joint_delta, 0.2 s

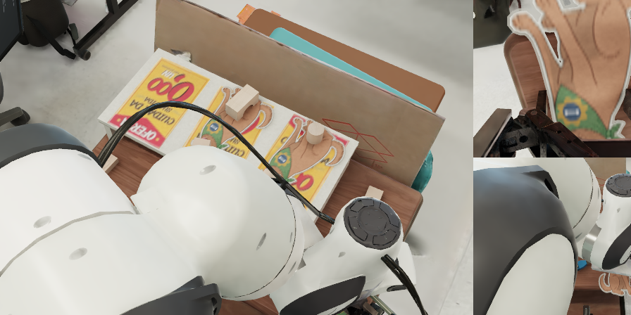R joints -16 31 -7 -128 9 160 -21, 498 -218 6, 1 -1 -100, 17 99 0, 70. Camera 173 -236 962, 43 28 -86, 55 -83 0

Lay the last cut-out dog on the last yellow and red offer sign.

R499499502500501495499481
